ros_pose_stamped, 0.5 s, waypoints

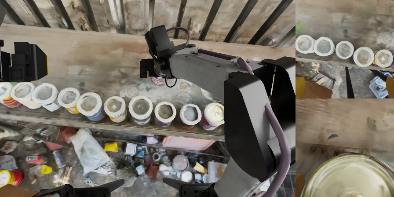R 434 -67 52, 48 -1 -88, 0 -100 1, 94. L 273 252 312, 45 -2 -89, 0 -100 2, 94. Camera 78 3 584, 41 -3 -91, -3 -100 2
right_pose: {position: {x: 0.4337, y: -0.0671, z: 0.0515}, orientation: {x: 0.969, y: 0.000, z: 0.245, w: 0.004}}
right_gripper: {position: 0.0940}
left_pose: {position: {x: 0.2731, y: 0.2519, z: 0.3119}, orientation: {x: 0.972, y: 0.002, z: 0.233, w: 0.012}}
left_gripper: {position: 0.0940}

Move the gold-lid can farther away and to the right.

right_pose: {position: {x: 0.4312, y: -0.0722, z: 0.0451}, orientation: {x: 0.972, y: 0.003, z: 0.234, w: 0.002}}
left_pose: {position: {x: 0.2731, y: 0.2519, z: 0.3120}, orientation: {x: 0.972, y: 0.002, z: 0.233, w: 0.012}}
